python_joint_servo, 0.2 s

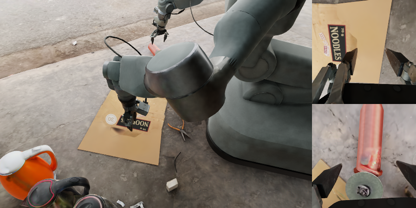R joints -42 36 -4 67 121 -36 51, 461 -522 125, 17 -7 -98, -71 -70 -7, 101. L joints -3 -28 69 -99 42 -37 54, 376 294 191, -2 -2 -100, -6 100 -2, 55. Camera 149 762 869, 17 -66 -73, -97 -24 -1
right.servo_j([-0.729, 0.632, -0.074, 1.163, 2.113, -0.625, 0.882])
right.gripper.move(0.101)
left.servo_j([-0.052, -0.497, 1.210, -1.724, 0.733, -0.654, 0.936])
left.gripper.move(0.055)

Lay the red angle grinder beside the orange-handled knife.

right.servo_j([-0.675, 0.676, -0.081, 1.079, 2.117, -0.633, 0.924])
left.servo_j([-0.110, -0.473, 1.270, -1.717, 0.758, -0.671, 0.897])
left.gripper.move(0.057)
